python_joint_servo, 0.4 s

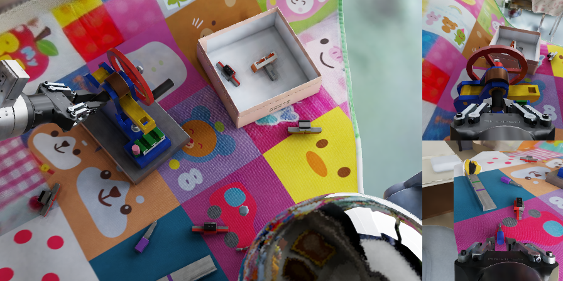R joints -154 -26 51 121 40 19 14, 215 -88 9, 26 76 -59, 95 -32 0, 19. L joints -52 -43 106 -91 -80 8 32, 544 91 180, 22 -68 -70, -95 -32 1, 20. Camera 33 93 1113, 35 -15 -92, -40 -92 0
right.servo_j([-2.690, -0.449, 0.883, 2.105, 0.694, 0.337, 0.244])
right.gripper.move(0.019)
left.servo_j([-0.912, -0.746, 1.846, -1.595, -1.403, 0.144, 0.553])
left.gripper.move(0.020)

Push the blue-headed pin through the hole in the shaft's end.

right.servo_j([-2.679, -0.443, 0.880, 2.110, 0.698, 0.333, 0.236])
right.gripper.move(0.000)
left.servo_j([-0.910, -0.750, 1.843, -1.595, -1.401, 0.138, 0.548])
left.gripper.move(0.000)
